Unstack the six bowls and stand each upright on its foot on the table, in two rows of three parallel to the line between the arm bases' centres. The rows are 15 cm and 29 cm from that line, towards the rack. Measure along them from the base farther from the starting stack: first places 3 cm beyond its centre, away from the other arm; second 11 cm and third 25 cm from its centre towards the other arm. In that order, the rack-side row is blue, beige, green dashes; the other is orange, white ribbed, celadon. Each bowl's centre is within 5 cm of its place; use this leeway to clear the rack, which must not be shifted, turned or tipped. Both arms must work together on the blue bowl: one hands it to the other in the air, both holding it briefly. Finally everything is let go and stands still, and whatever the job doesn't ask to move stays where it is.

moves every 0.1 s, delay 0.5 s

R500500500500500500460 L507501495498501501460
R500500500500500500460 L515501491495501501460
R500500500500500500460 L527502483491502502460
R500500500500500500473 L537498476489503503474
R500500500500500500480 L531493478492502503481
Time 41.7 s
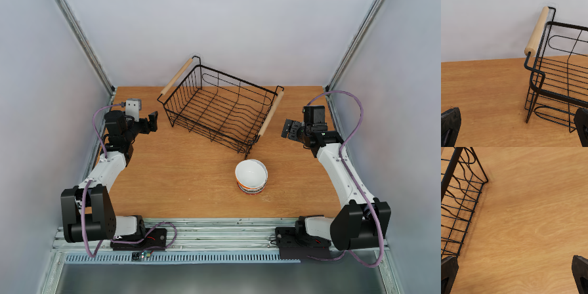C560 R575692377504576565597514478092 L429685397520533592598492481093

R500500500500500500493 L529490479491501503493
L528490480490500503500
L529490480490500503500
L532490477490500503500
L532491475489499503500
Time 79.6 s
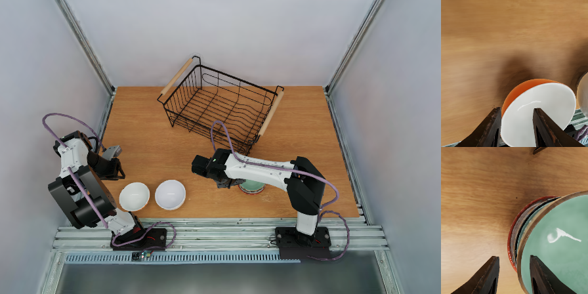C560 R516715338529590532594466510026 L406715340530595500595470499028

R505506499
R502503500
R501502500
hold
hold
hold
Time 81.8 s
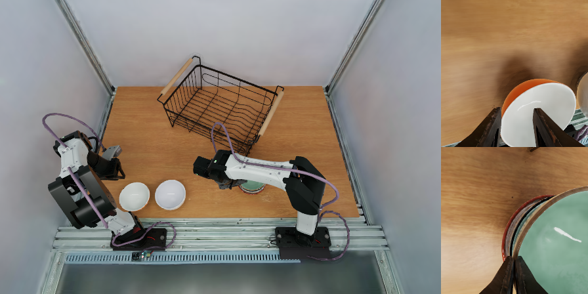C560 R518716338531590532592464512003 L406715340530595500595470499028

R500465492493499507498
R500463492493498507498
R501469492495498506498
R501476492496498504498
R503482493497499503498
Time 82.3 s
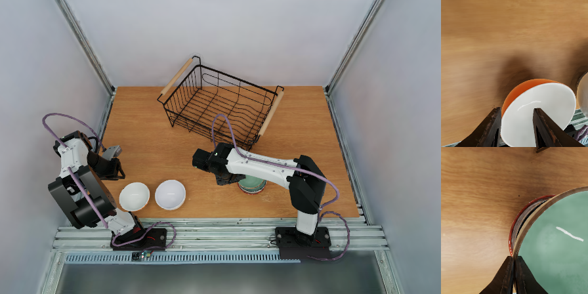C560 R515711338526593526595470512003 L406715340530595500595470499028

R502484494498499503498
R500484496499499504498
R500484496499499504498
R500485497500499503498
R500489498
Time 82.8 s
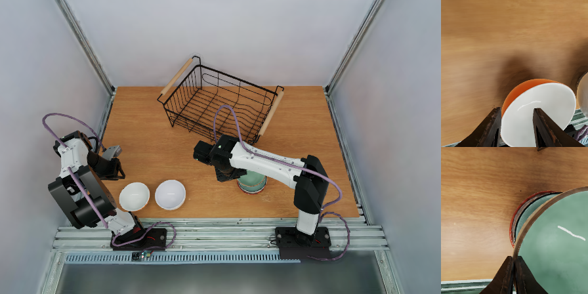C560 R515705338522595521596475514003 L406715340530595500595470499028

R501496499
R501501499
R500503500
R499503500
R499503500
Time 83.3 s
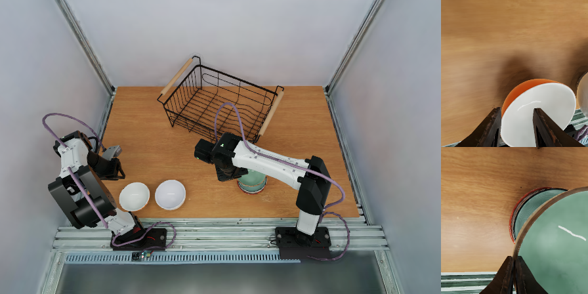C560 R515702337520596520596477515003 L406715340530595500595470499028

R500503500
R500503501
R500503501
R500503500
R499503500
R500503500
R500503501
R500502501
R500502500
R500502500
R500502500
R501502500
R494500497500499500498
R486498494500497500498
R473496489500494500498
R460494483500492501498
R464492485501493501498
R466496483501494501498
R469501482501494500498
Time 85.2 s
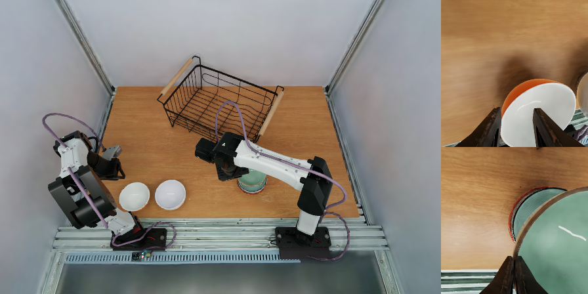C560 R515701336519596520596478515003 L406715340530595500595470499028

R465504480501493500498
R461510478501492501498
R460513478501492501498
R461514481502493502498
R460516482502493503498
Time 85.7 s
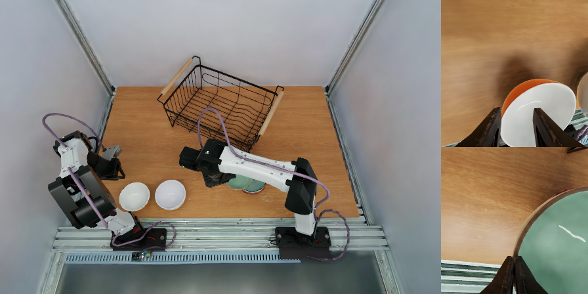C560 R503702332517596522594477525003 L406715340530595500595470499028

R461518483502492504498
R467514486502493504498
R471514489502494505498
R475512492502494505498
R478511494502494504498
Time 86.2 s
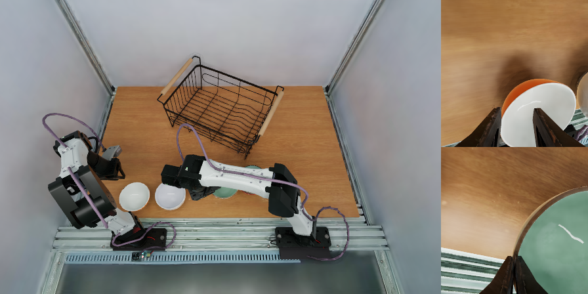C560 R490709324517596523590475536003 L406715340530595500595470499028

R483509495502495503498
R487510495502495502498
R491509496502496502498
R493509497502496501498
R495509497502496500498
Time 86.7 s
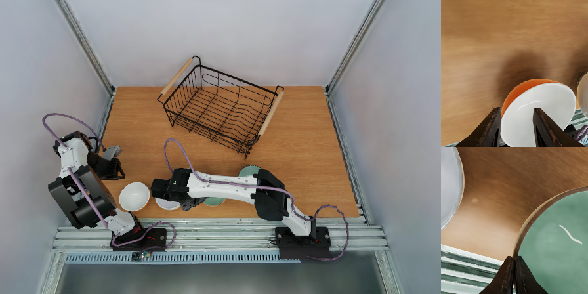C560 R480717320514596525588477542003 L406715340530595500595470499028

R495507497502496500498
R496508497502496500498
R497510497502497500498
R497508498502497500498
R496505498502497500498
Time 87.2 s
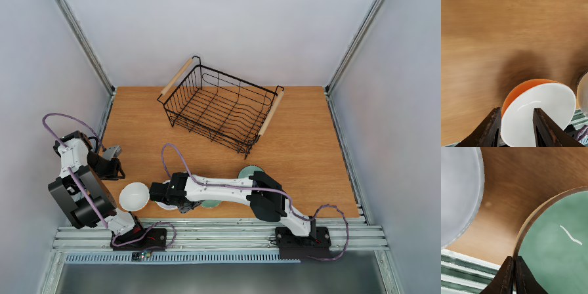C560 R478721319511596525587478544003 L406715340530595500595470499028

R496501498502497500498
R497501498502497500498
R498501498502497499498
R498500498502497499498
R498500498
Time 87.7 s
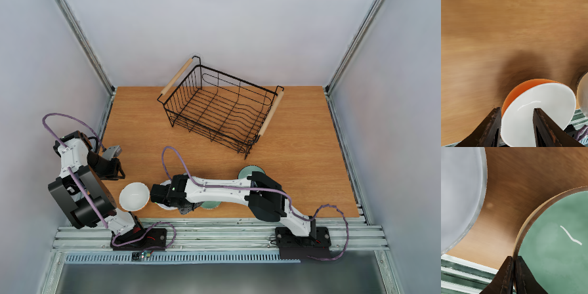C560 R477724319511596525587478545003 L406715340530595500595470499028

hold
hold
R498499501
R498499501
R498499501
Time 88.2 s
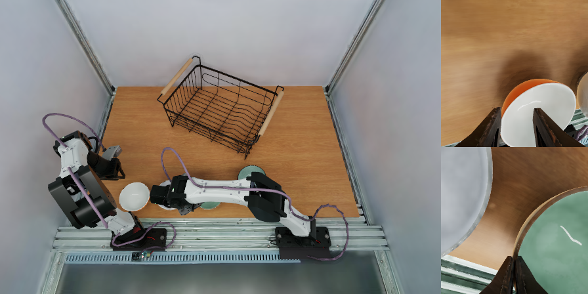C560 R477725318511596526586478546003 L406715340530595500595470499028

R498499501
R498499501
R498499501
R499499501
hold
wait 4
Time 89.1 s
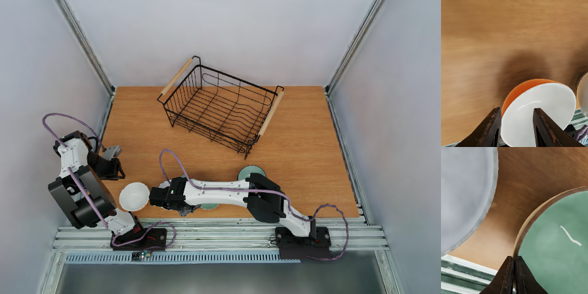C560 R477725318511595528585477547003 L406715340530595500595470499028

R500499500499501500520
R500499500500501501520
R500499500500501501516
hold
R502500500
R502500500
R502493497499500499506
R501485494499500499506
R502471492499503501505
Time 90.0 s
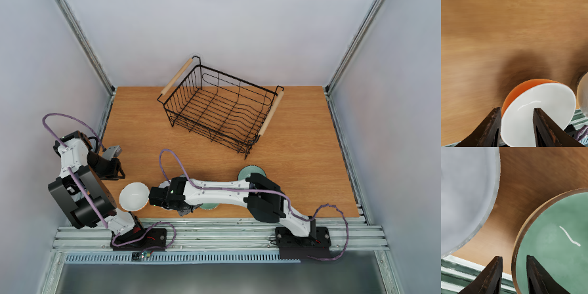C560 R476725318510595528585477547021 L406715340530595500595470499028

R502460489498506502500
R518464492497511503500
R533469495495514504500
R534480495495512503500
R538484500494514504500
R537489506494516506500
R535496504494514505500
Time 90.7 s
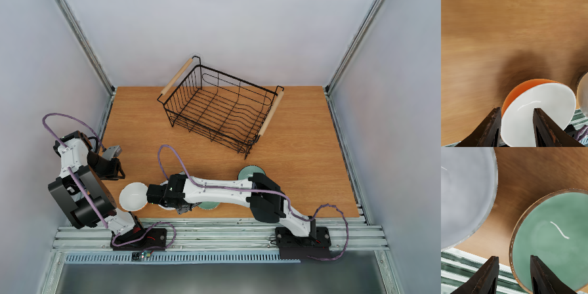C560 R476718318510595528587478544027 L406715340530595500595470499028

R534495506494515507500
R531494506495515509500
R534496505494515508500
R536496506494516509500
R536496508494517509500
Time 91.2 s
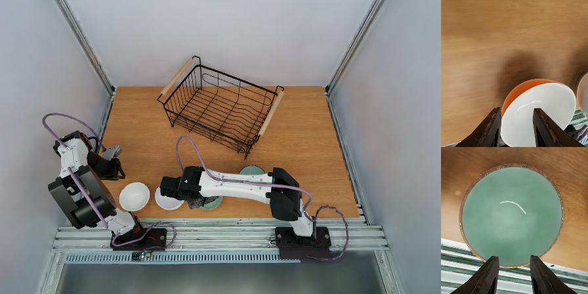C560 R490712319513596523593479532027 L406715340530595500595470499028

R537497507494517509500
R537496507494517509500
R538497506494516508500
R538497506494516508500
R538497506494516508500
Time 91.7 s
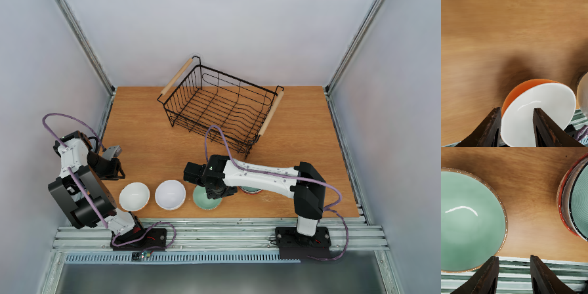C560 R506711324512598517598485515027 L406715340530595500595470499028

R538498506494515508500
R534498505494513508500
R521500501495508506500
R516500499495505505500
R514502498494503504500
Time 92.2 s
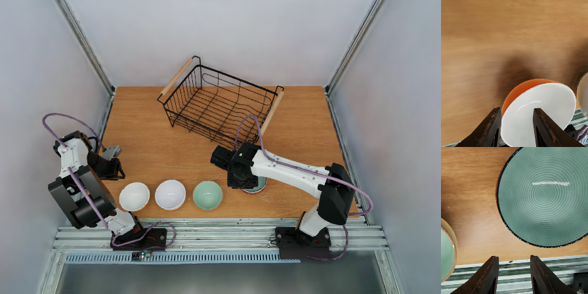C560 R523709329508599511599493493027 L406715340530595500595470499028

R517502498494504504500
R517501498495504504500
R512500495495502504500
R509501494495501503500
R507502494495500503500
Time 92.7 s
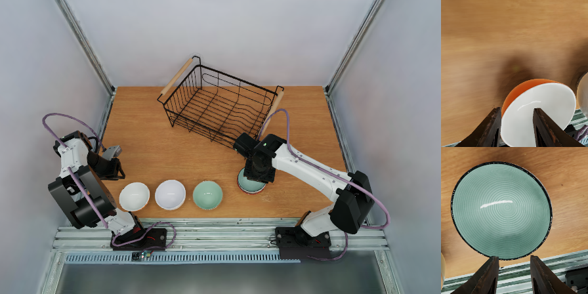C560 R535707334504600508597498475027 L406715340530595500595470499028

R507502494495501503500
R508502494496501503500
R507501494496501503500
R505502493496500503500
R502502493496499503500
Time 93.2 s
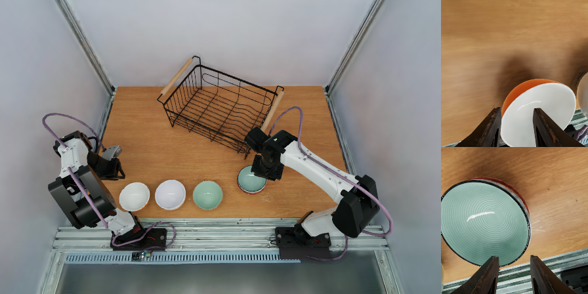C560 R542706336501600506595500468027 L406715340530595500595470499028

R500503492496498502500
R499503492496498502500
R499502492497498502500
R498502492497498502500
R499502493497499502500
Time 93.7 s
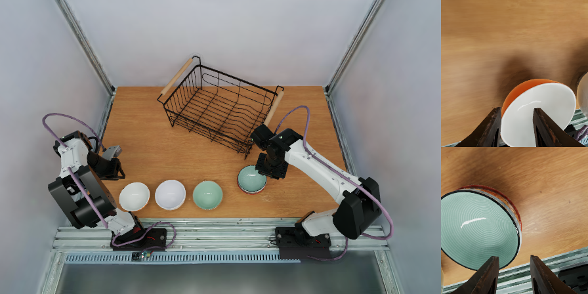C560 R545706337500600505593501464027 L406715340530595500595470499028

R499501495
R499501498
hold
hold
hold
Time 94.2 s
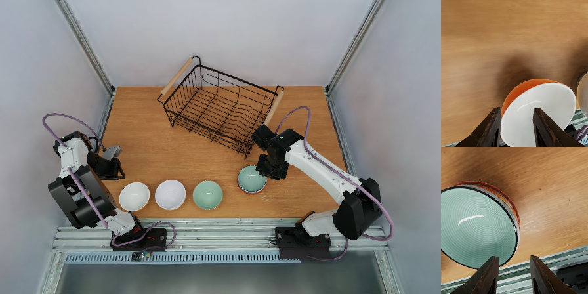C560 R545706336500600503594501465027 L406715340530595500595470499028

hold
R501507501502500500500
R501514501
R501512502503500501500
R498511506504500502500
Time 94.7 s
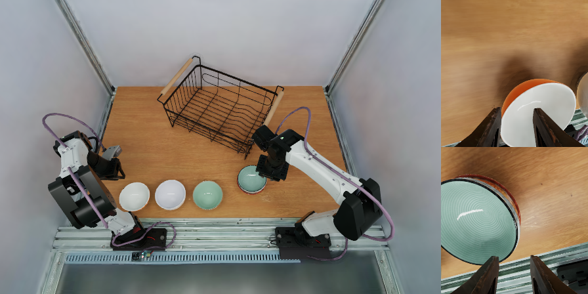C560 R545707334498600501594502466027 L406715340530595500595470499028

R496510509505500502500
R497511508505500502500
R497508507504500502500
R496506508504500502500
R496505508504500501500
R496507507504500501500
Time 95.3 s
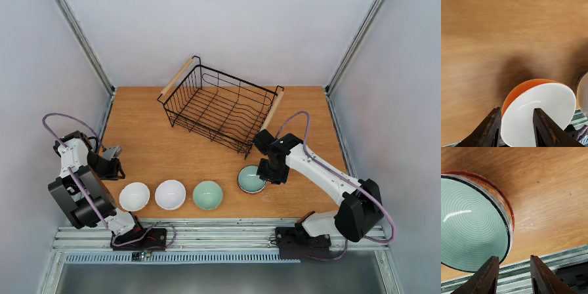C560 R546711333499600500594501466027 L406715340530595500595470499028

R497508506503500501500
R498508507503500501500
R497505508503500501500
R497503507503500501500
R497502506
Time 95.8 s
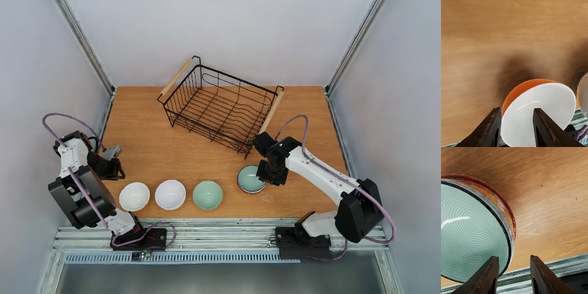C560 R546714333498600501594503465027 L406715340530595500595470499028

R498502505
R498501505
R498501505
R498501505
R499501504
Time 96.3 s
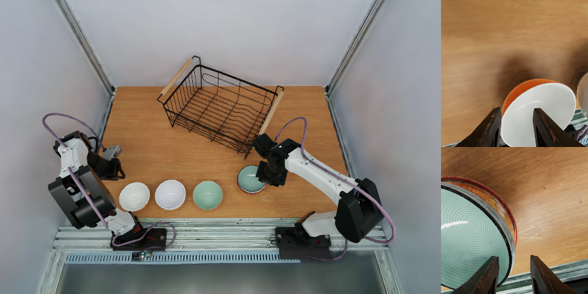C560 R545717334497600502594503466027 L406715340530595500595470499028

R500501502
hold
hold
hold
hold
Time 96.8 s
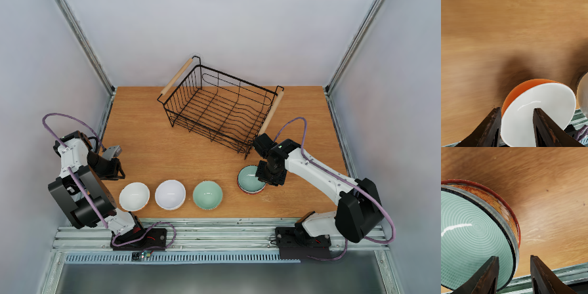C560 R545717335496600504594505466027 L406715340530595500595470499028

R501502500
hold
hold
hold
hold
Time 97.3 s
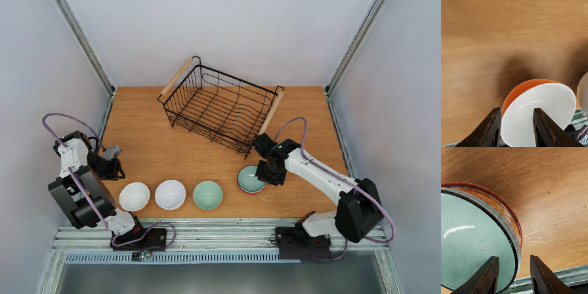C560 R545717335496600505594505466027 L406715340530595500595470499028

R500501500500500500473
R500500500500500500473
R500500500500500500486
hold
hold
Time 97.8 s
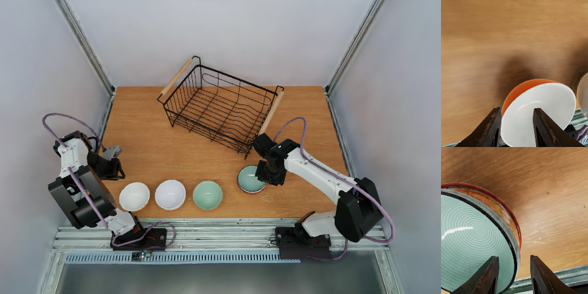C560 R545717335497600504594504466027 L406715340530595500595470499028

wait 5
R500495499500500501497
R499490499500500503497
R499484498500500505497
R498478498501500507497
R496471498501499509497
R493466498503499510497
R491463499503499511497
R490464498503498512497
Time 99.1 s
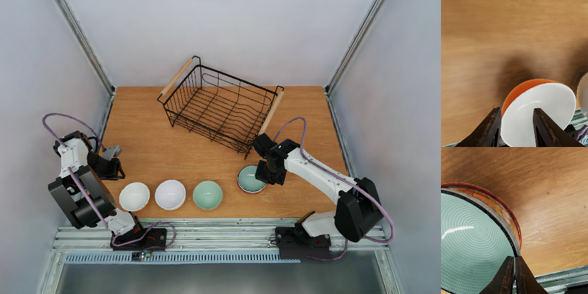C560 R545717335497600504594505466003 L406715340530595500595470499028

R490465498502498512497
R490466498502498512497
R490472498502498511497
R490477498502498509497
R491482499502498508497
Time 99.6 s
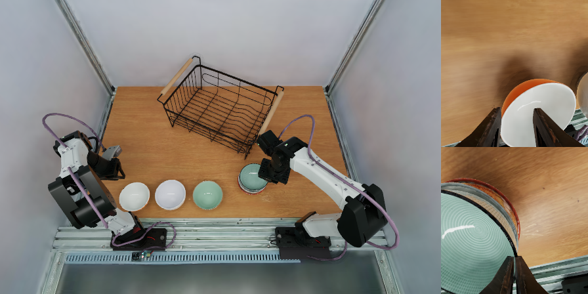C560 R546711334493600504593508464003 L406715340530595500595470499028

R491484501503498507497
R491484502503498507497
R491484503504498507497
R492485503503499506497
R494490502502499504497
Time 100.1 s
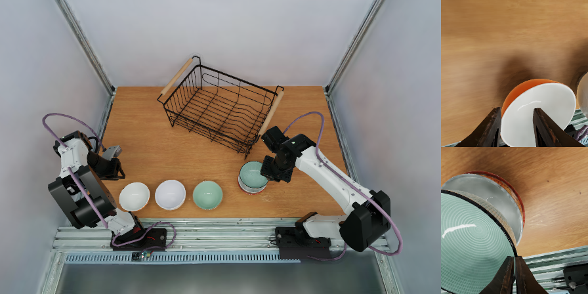C560 R546706333487599504592514464003 L406715340530595500595470499028

R497496500
hold
hold
hold
hold
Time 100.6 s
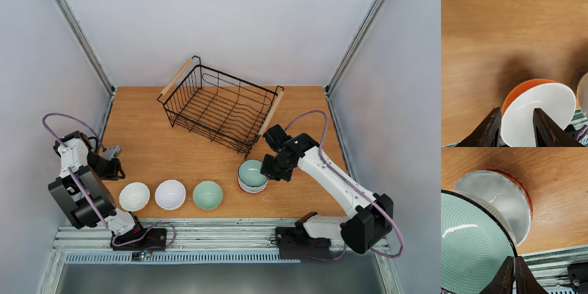C560 R544702334482598506592519466003 L406715340530595500595470499028

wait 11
R493499501500502500497
R486497502500505500497
R472495504500508500497
R460491506501511501497
R452491510502515501497
R451494513503518502497
R461497513503517502497
R462501516504517502497
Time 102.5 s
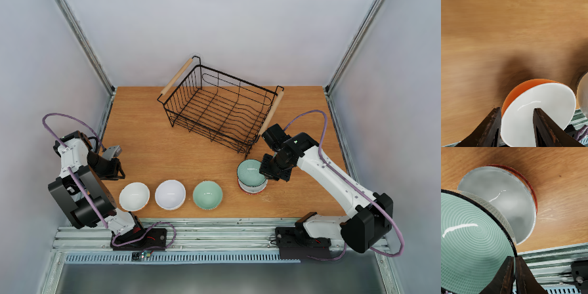C560 R542702333481598504592519465003 L406715340530595500595470499028

R461503518504517502497
R457504519504517502497
R455508521504517503497
R456510522505518503497
R458509523505517503497
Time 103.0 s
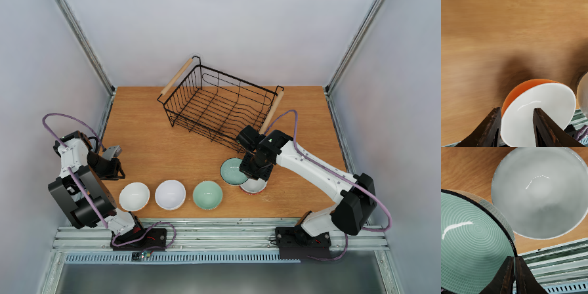C560 R526703334483599504588517455003 L406715340530595500595470499028

R458512525505517503497
R461514525505516503497
R468511522505514502497
R475512519505513502497
R479510516505511502497
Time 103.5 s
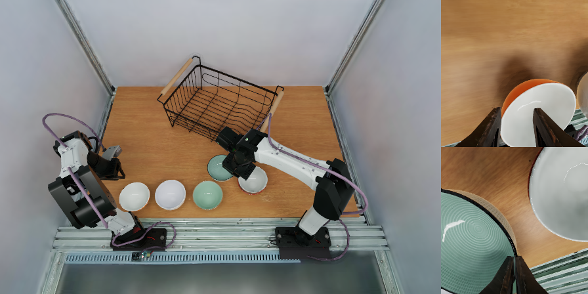C560 R512708339486599506580515441003 L406715340530595500595470499028

R482509514505510503497
R485506512505508502497
R487504510505506502497
R489503508505505502497
R490503506505504502497
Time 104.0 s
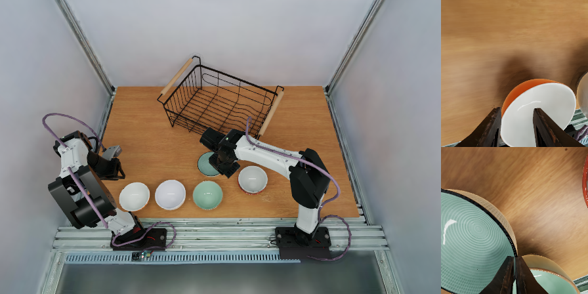C560 R501717346488599508570515430003 L406715340530595500595470499028

R492505505505504502497
R494506504504503501497
R497509502503503500497
R499512501502502499497
R500511500502502498497
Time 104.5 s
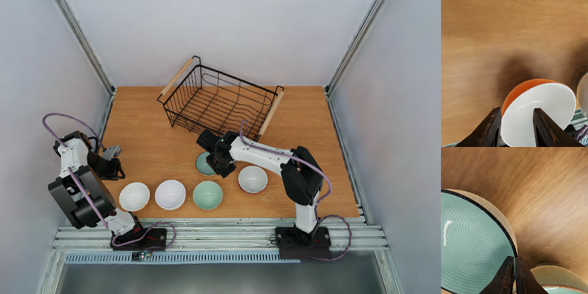C560 R499721348488599510565516426003 L406715340530595500595470499028

R500508500502502499497
R500505500502502499497
R500504500503502499497
R500503500503502499497
R500503500502502499497
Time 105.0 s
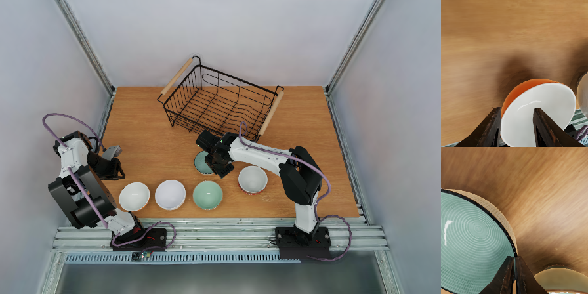C560 R497722349485598512563518425003 L406715340530595500595470499028

hold
hold
hold
hold
hold
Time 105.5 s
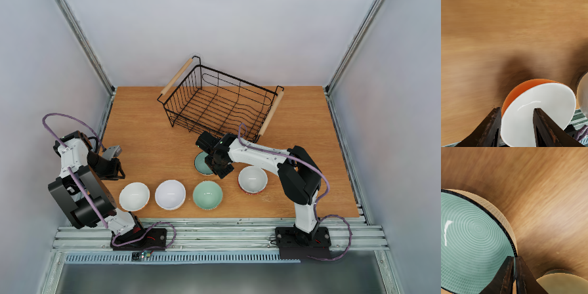C560 R497724349486598512563519425003 L406715340530595500595470499028

hold
hold
R500500499500499500519
R500500499500499500519
R501500499500499500516
